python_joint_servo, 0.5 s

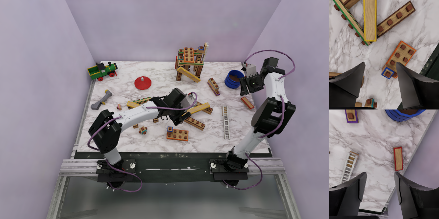R joints -22 106 95 -56 -15 -40, 395 -440 156, 44 9 -90, 35 -93 7, 61. L joints -53 96 72 -29 7 11, 244 -33 128, 26 -56 -79, -91 -42 -1, 66. Camera -161 69 939, 48 -3 -87, -1 -100 2
right.servo_j([-0.385, 1.846, 1.658, -0.975, -0.266, -0.702])
right.gripper.move(0.061)
left.servo_j([-0.923, 1.673, 1.257, -0.499, 0.130, 0.190])
left.gripper.move(0.066)

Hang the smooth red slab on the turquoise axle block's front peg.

right.servo_j([-0.434, 2.351, 2.097, -1.144, -0.226, -0.904])
right.gripper.move(0.065)
left.servo_j([-0.628, 1.222, 0.793, -0.646, 0.194, 0.373])
left.gripper.move(0.069)
